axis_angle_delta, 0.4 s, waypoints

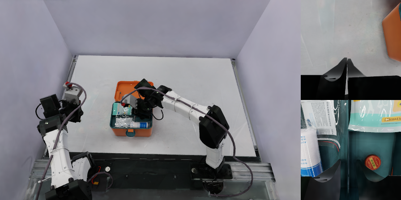R 252 54 120, 0 54 -84, 100 0 -1, 21. L 229 338 196, 74 -16 -65, -22 -98 0, 0. Camera -165 0 978, 51 1 -86, 2 -100 0

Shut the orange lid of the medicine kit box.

right position: 0.1 -0.1 2.1; rotation: 0.99 -0.04 -0.11 5.0; gripper: 2.2
left position: 0.0 0.0 0.0
